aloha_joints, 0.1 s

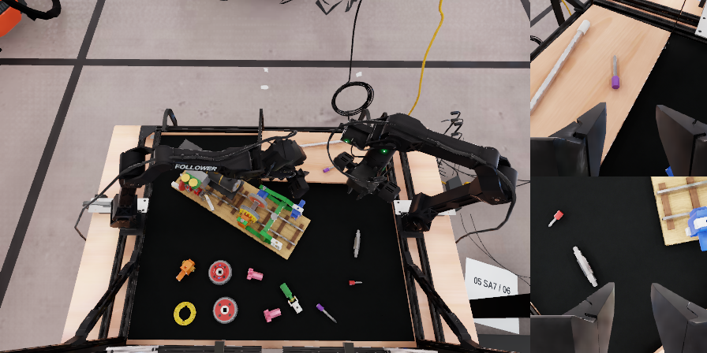R joints -25 77 73 -83 -26 -72, 25 -230 219, -37 23 -90, 65 75 -7, 24. L joints 9 117 91 -14 -11 -11, 124 -98 179, 31 -73 -61, -91 -42 3, 32. Camera -297 6 1043, 41 1 -91, 1 -100 -1
[0.162, 2.039, 1.595, -0.236, -0.195, -0.191, 0.40, -0.431, 1.339, 1.275, -1.452, -0.446, -1.254, 0.30]

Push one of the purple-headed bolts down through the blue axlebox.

[0.164, 2.090, 1.637, -0.244, -0.201, -0.192, 0.39, -0.431, 1.339, 1.275, -1.452, -0.446, -1.254, 0.29]
